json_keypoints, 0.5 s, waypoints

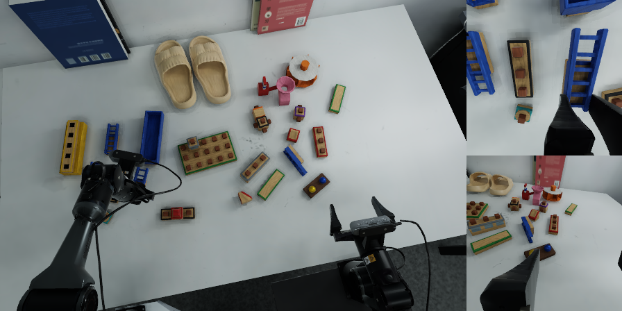R 172 -310 122, 92 -7 -38, -3 -99 11, 100. L 319 243 66, 1 0 -100, -38 -93 -1, 30. Camera 118 13 930, 29 -6 -96, -19 -98 0
{"right": {"points": [61.6, -302.0, 166.9, 174.0, -250.6, 114.8, 170.9, -369.6, 128.4]}, "left": {"points": [317.5, 242.8, 186.2, 309.4, 219.6, 66.1, 328.5, 266.1, 66.4]}}

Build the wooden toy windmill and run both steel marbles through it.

{"right": {"points": [61.6, -302.1, 166.9, 174.0, -250.6, 114.9, 170.9, -369.6, 128.5]}, "left": {"points": [257.6, 172.9, 217.3, 249.3, 158.7, 96.9, 281.3, 178.8, 98.3]}}
